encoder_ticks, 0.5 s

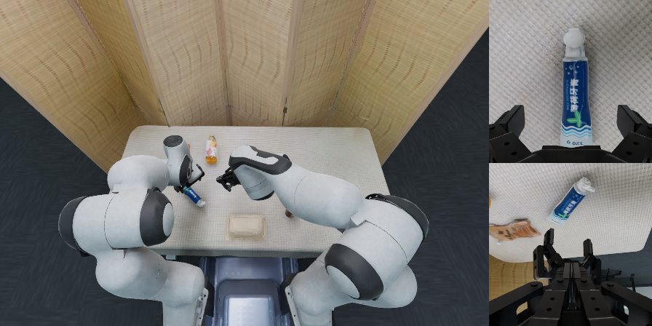R joints 39 -15 -1 -150 88 154 22, 386 93 263, 22 73 -64, -96 29 0, 1. L joints -8 -4 8 -149 1 146 91, 434 245 134, 0 0 -100, -68 73 0, 85. Camera -133 -10 1147, 56 0 -83, -2 -100 -2
2493,1876,2034,340,3053,3802,2303,1,1952,2008,2139,349,2059,3706,3079,85

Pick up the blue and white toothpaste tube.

2493,1878,2033,341,3053,3801,2301,0,1951,2074,2145,335,2041,3784,3094,66
